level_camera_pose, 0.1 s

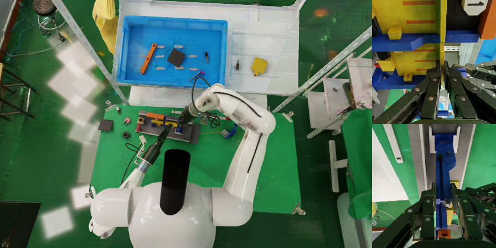R -29 1172 386, -34 94 6, -19 0 -98, 20. L -81 1203 367, 51 0 86, 0 -100 0, 5. Camera 1347, 1 95 30, 100 -1 0
R493793346466594506481500402020 L480801342551500586500400500005

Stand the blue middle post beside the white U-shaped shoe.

R492793347466594506481499402000 L480801342551500586500400500000
